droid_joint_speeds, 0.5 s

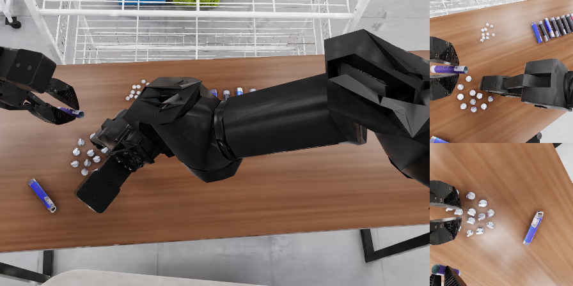R joints -85 -8 123 -90 -16 23 23, 440 133 65, 21 42 -88, 55 70 46, 13. L joints -81 51 -106 -80 21 -5 -57, 491 183 125, -3 -45 -89, -92 37 -15, 13. Camera 145 -10 901, 34 -6 -94, -6 -100 5

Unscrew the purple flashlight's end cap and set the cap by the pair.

[-0.07, -0.28, -0.10, -0.36, -0.01, 0.15, -0.02, 0.86, -0.01, -0.13, -0.02, -0.05, -0.20, -0.04, 0.10, 1.00]
